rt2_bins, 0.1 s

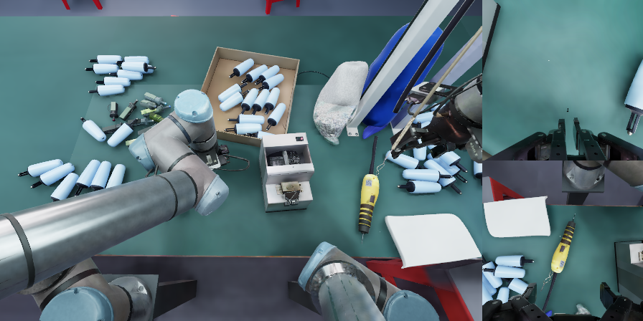R 339 -390 261, 0 1 -100, 0 100 1, 87. L 403 107 47, 0 0 -100, -34 94 0, 14. Camera 86 0 757, 43 1 -90, 1 -100 -1

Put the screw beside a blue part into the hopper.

0 128 128 128 128 128 128 1 126 127 124 128 128 127 216
